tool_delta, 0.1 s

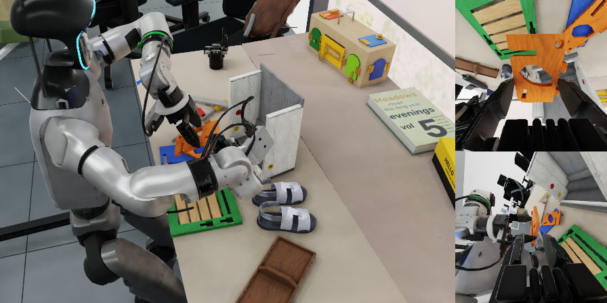R -17 577 671, -29 23 93, 52 85 -5, 28. L -65 613 742, 46 89 -3, -1 4 100, 66. Camera 767, 0 67 75, 100 0 0

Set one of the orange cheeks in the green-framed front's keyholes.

R500500500500500500499 L491490489502493499460
